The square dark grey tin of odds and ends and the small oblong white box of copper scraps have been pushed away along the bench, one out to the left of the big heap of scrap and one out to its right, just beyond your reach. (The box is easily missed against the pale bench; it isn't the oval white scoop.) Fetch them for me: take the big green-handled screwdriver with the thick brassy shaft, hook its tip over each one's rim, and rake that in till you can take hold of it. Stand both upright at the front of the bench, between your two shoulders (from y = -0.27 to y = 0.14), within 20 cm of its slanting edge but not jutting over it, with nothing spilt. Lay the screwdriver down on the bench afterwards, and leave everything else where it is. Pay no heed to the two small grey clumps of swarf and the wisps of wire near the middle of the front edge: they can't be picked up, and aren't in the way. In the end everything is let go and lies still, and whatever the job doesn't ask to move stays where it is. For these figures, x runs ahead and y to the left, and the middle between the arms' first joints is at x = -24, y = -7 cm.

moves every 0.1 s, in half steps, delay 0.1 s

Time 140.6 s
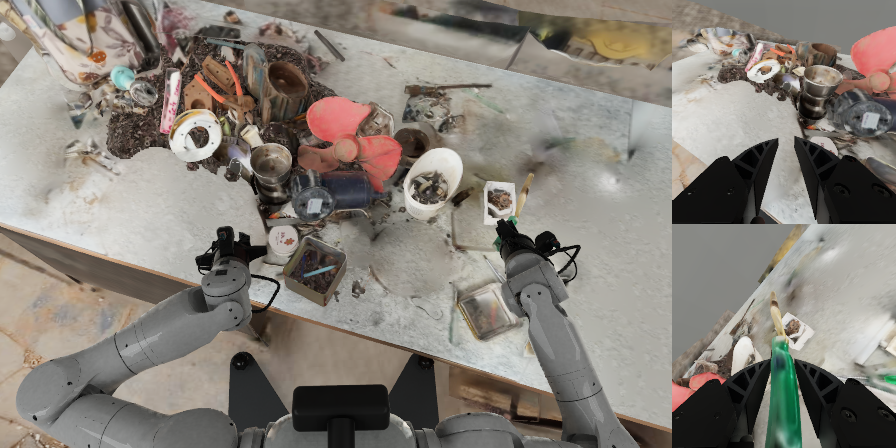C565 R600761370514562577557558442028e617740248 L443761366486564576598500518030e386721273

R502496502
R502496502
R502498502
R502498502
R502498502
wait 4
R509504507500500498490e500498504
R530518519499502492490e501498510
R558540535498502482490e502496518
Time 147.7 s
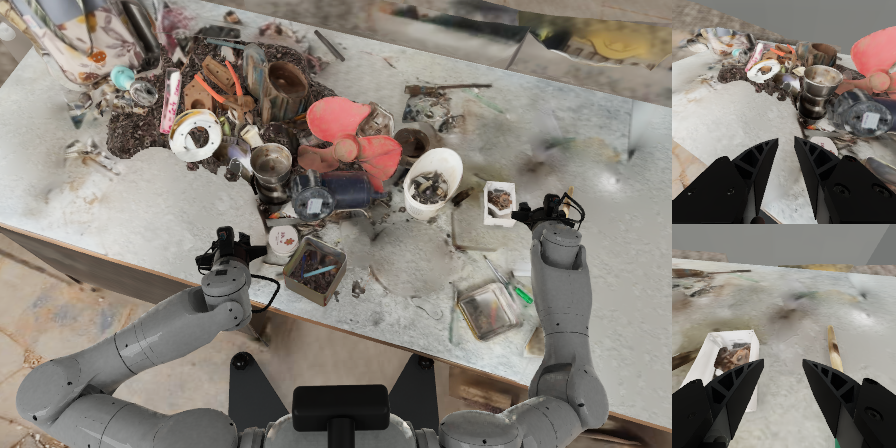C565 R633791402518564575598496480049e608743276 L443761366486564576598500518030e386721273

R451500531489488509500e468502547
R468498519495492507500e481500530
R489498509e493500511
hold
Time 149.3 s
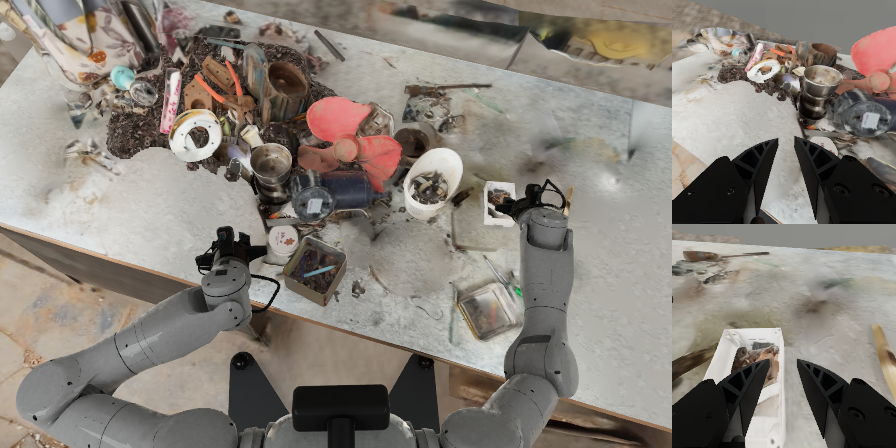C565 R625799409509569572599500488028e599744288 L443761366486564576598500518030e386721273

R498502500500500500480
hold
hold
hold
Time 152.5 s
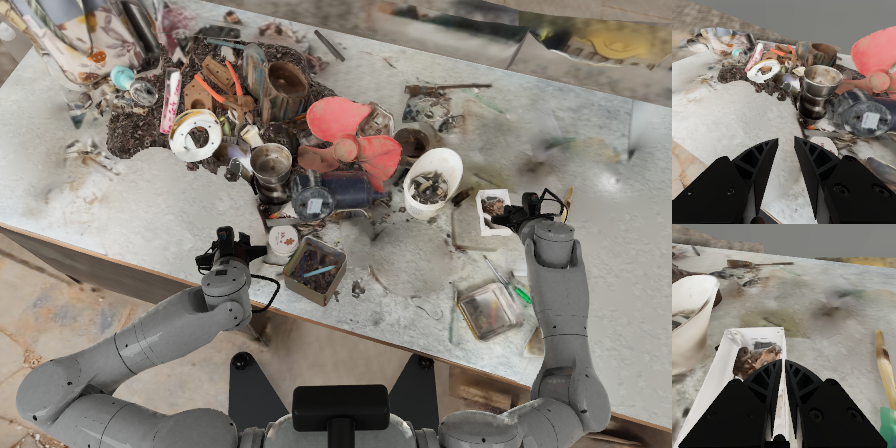C565 R611788395495568573600502506002e611742270 L443761366486564576598500518030e386721273

R417486432498474498498e529480443
R422488437498476498498e523478451
R435492450498480498498e519480466
R461494470498488500498e510486481
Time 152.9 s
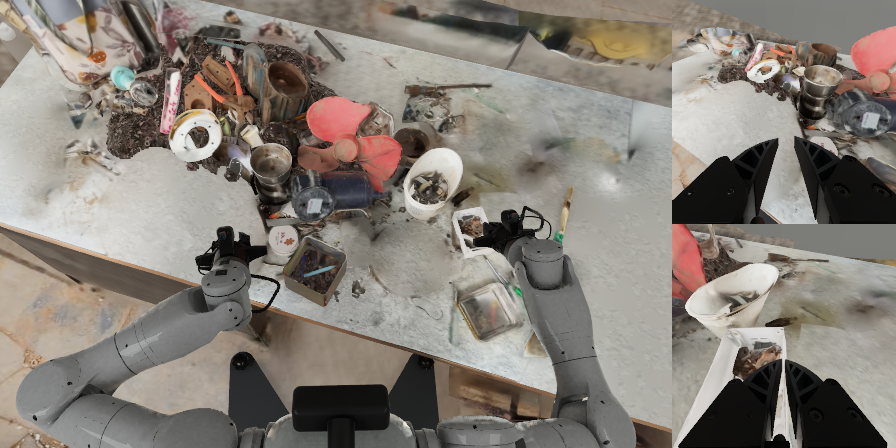C565 R595786382483570570597501523002e616739260 L443761366486564576598500518030e386721273

R485496487e505494491
R498496496
hold
hold
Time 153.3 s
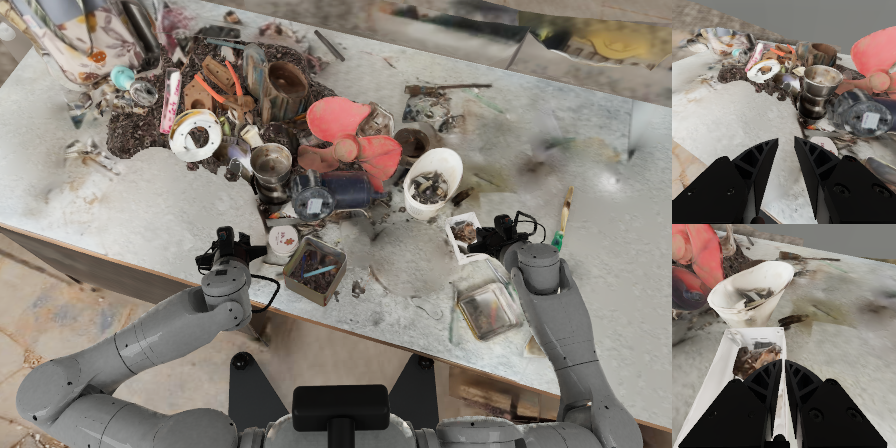C565 R593786381481570569597502525002e617738259 L443761366486564576598500518030e386721273

hold
R473504493500492498498e500502500
R401518470500470496498e496508498
R312536432498446496498e491516495
R258540393498432500498e489524491
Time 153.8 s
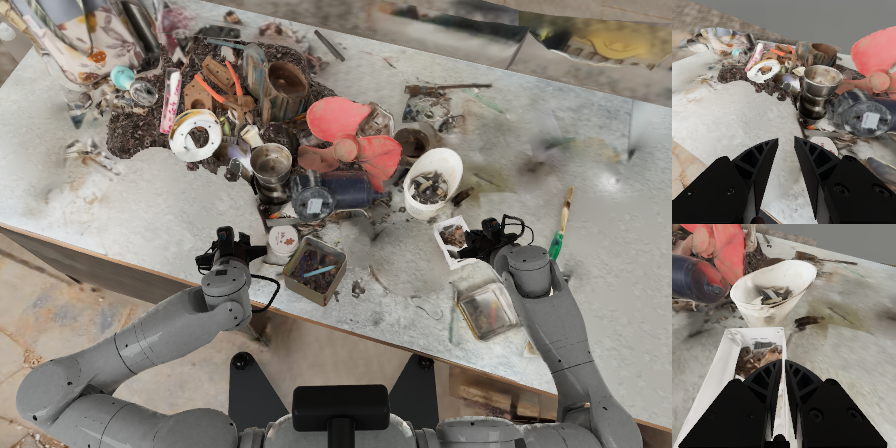C565 R581788377474570566593499538002e616739258 L443761366486564576598500518030e386721273

R254528367498428502498e487524489
R296512369500438504498e489520491
R368502408500460504498e493514493
R446500459500484502498e496506496
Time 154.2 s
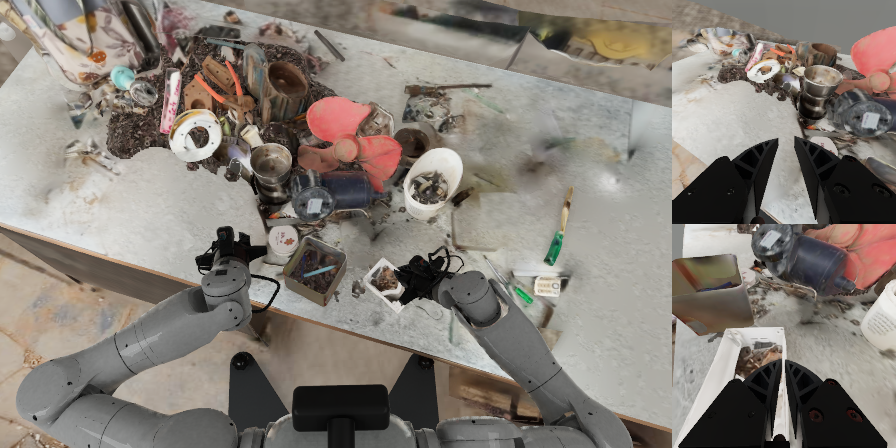C565 R535792351446570547565500576002e614743256 L443761366486564576598500518030e386721273

R487500491
hold
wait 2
R498512500
R498524500
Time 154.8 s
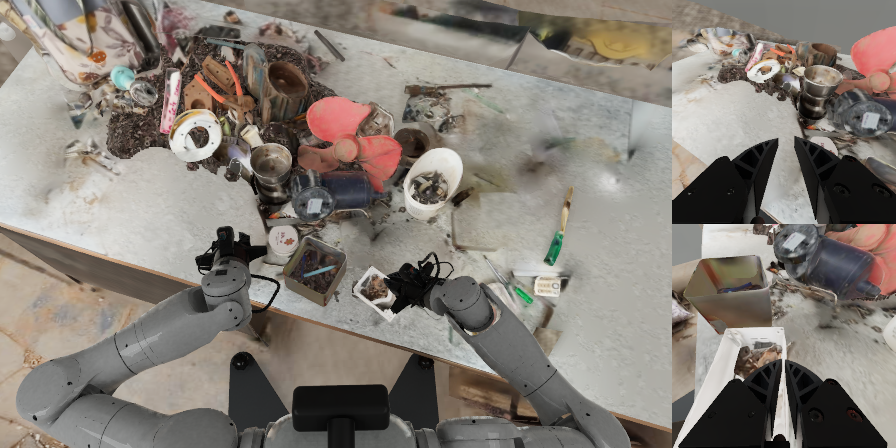C565 R534792350445570546564499577002e614744256 L443761366486564576598500518030e386721273

R500534496
R500532496
R500524496
R500518498
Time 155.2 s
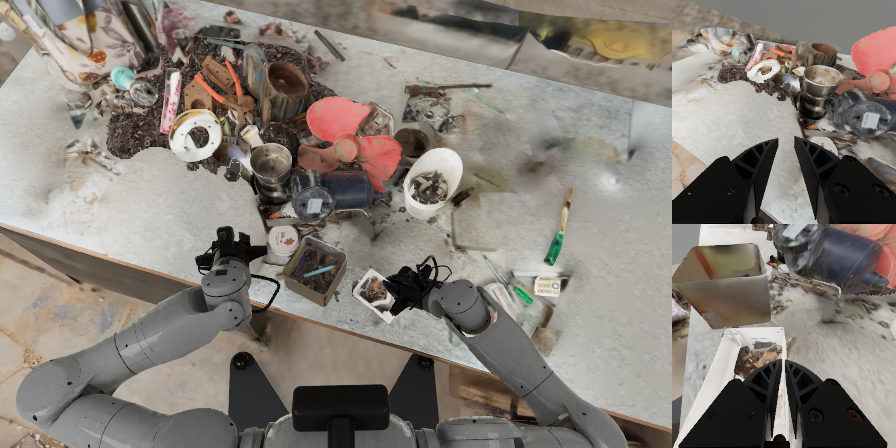C565 R534798350445569546564499577002e613745256 L443761366486564576598500518030e386721273

R500518498
R500514498498500500528
R498506496498500502528
R498502498498500500520
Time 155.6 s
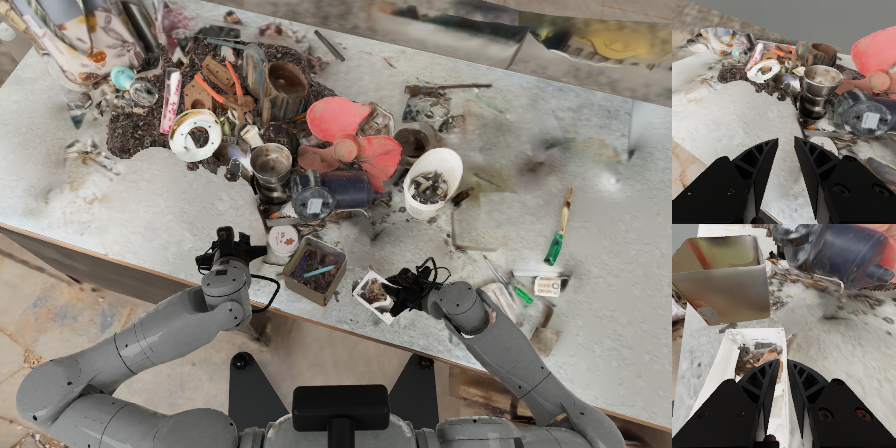C565 R534800350445569546564499577018e613745256 L443761366486564576598500518030e386721273

R500504498
hold
R500504496
R500504498
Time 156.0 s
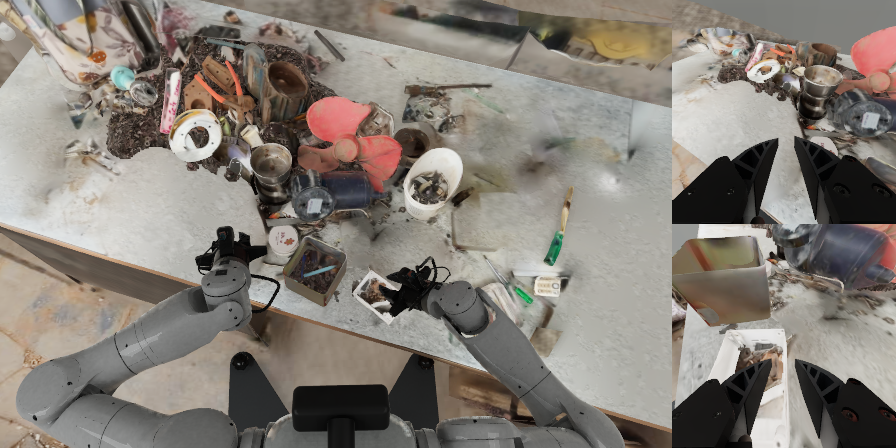C565 R533800350445570546564500577030e613745256 L443761366486564576598500518030e386721273

R500492498
R500478498
R500468500e513480505
R502468502e513478505
R504472500
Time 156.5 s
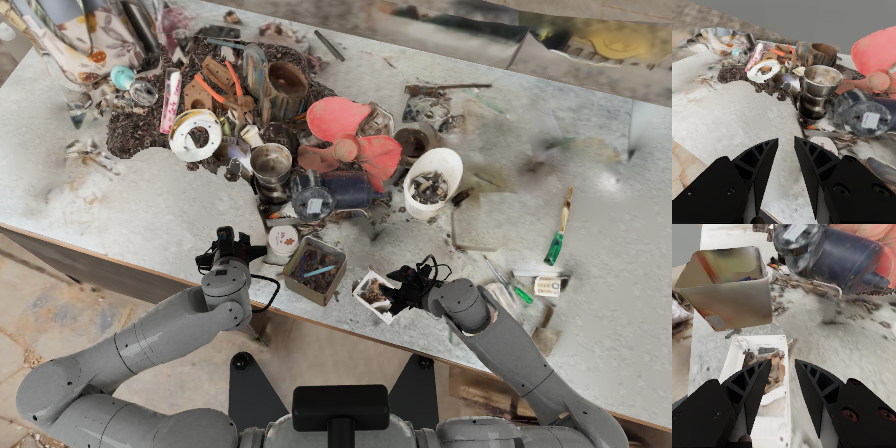C565 R533795350445570546564501577030e614744257 L443761366486564576598500518030e386721273

R502472500
R502478504
R502488502
R502496502
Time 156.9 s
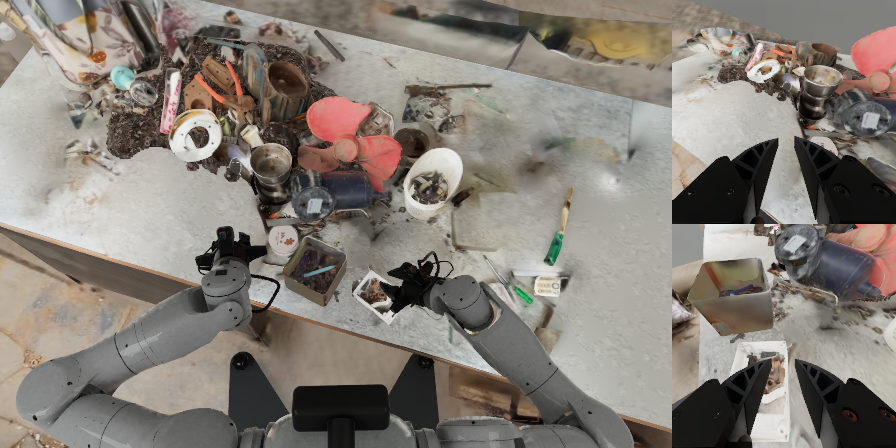C565 R533791350445570546564500577030e615742257 L443761366486564576598500518030e386721273

hold
hold
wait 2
R519496508e508488499
R561480528498500502500e522458504
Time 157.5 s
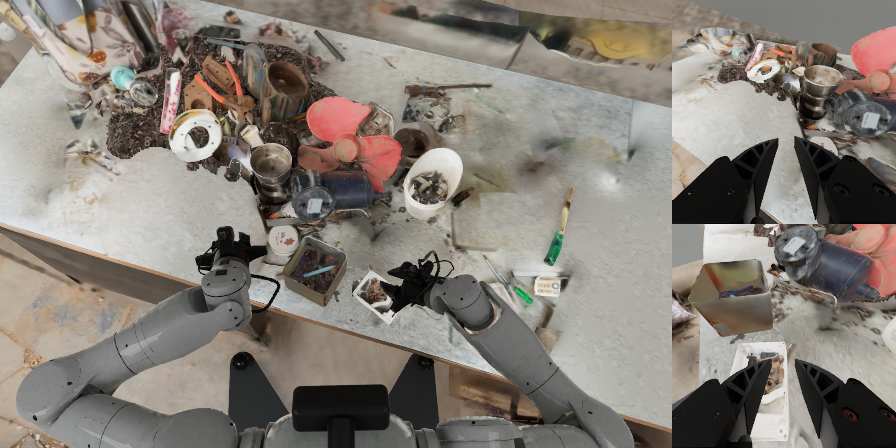C565 R534791350444570545564501577030e616739257 L443761366486564576598500518030e386721273

R614446555e537424506
R656406573504504502500e541400506
R664372572509504505500e536392497
R646368554510504503500e525404492
